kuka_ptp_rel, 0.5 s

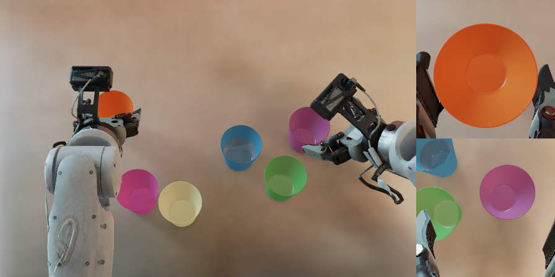R joints -68 -54 79 -107 -45 -16 67, 493 -210 163, 57 43 -71, 60 -80 0, 103. L joints 54 -92 -82 -72 87 -2 -53, 620 156 91, 70 -13 -71, -18 -98 0, 85. Camera 191 50 994, 36 -7 -93, -18 -98 0

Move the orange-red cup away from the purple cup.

R: GRIP(104.9)
L: PTP_REL {A1 -0.05, A2 0.04, A3 -0.03, A4 -0.69, A5 -0.06, A6 0.01, A7 -0.73}
L: GRIP(58.2)
